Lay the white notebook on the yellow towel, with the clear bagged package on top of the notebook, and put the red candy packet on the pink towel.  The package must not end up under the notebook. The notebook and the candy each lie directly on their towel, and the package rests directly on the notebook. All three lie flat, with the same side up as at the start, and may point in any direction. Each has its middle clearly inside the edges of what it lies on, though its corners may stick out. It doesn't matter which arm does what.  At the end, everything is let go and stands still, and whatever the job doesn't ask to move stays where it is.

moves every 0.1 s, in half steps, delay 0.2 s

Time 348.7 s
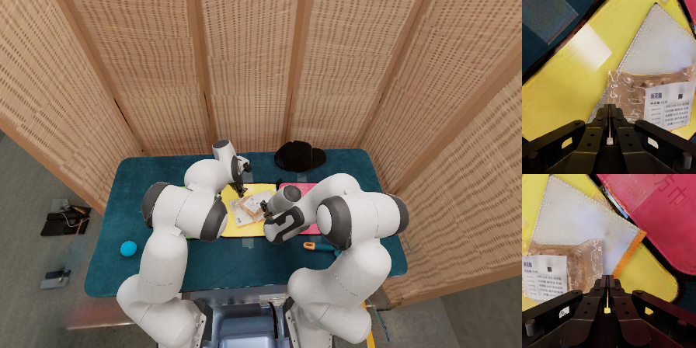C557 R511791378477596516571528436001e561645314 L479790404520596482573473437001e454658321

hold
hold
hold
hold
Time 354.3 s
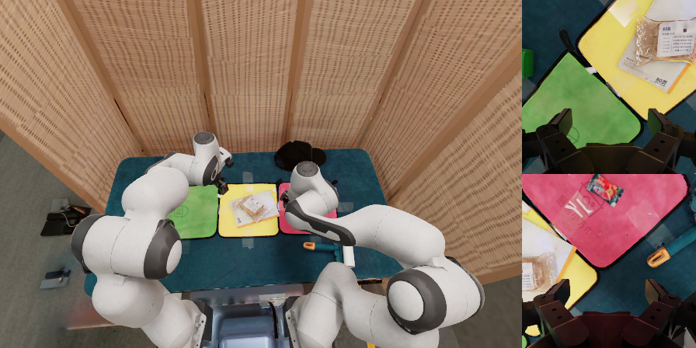C557 R538758366500600500574500433085e590644272 L454757396500600500575501434085e433638293

hold
hold
hold
hold
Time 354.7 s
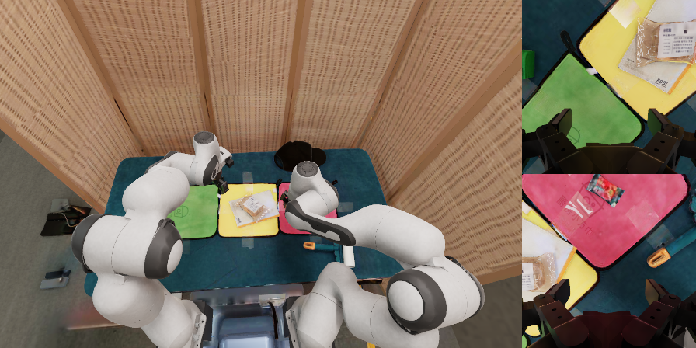C557 R538758366500600500574500432085e590644272 L454757396499600501575501434085e433638293

hold
hold
hold
hold
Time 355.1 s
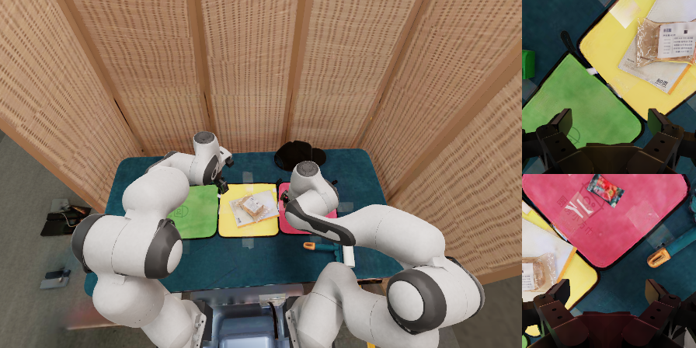C557 R538758366500600500574500432085e590644272 L454757396499600501575501434085e433638293

hold
hold
hold
hold
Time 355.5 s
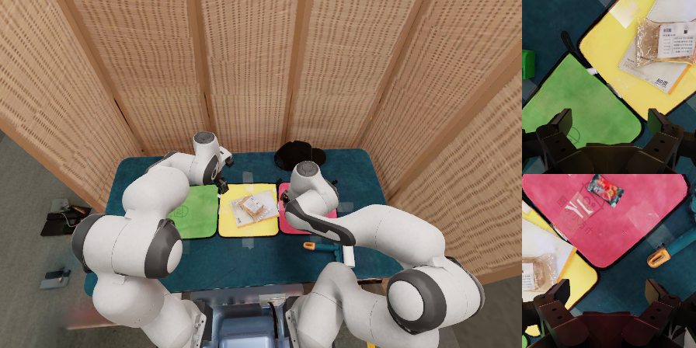C557 R538758366500600500574500432085e590644272 L454757396499600501575501434085e433638293

hold
hold
hold
hold
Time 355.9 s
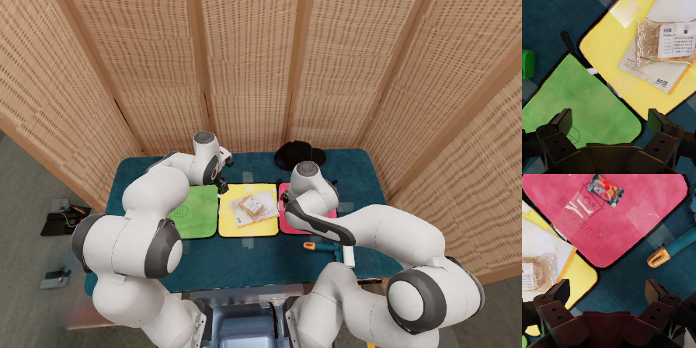C557 R538758366500600500574500433085e590644272 L454757396499600501575501434085e433638293

done
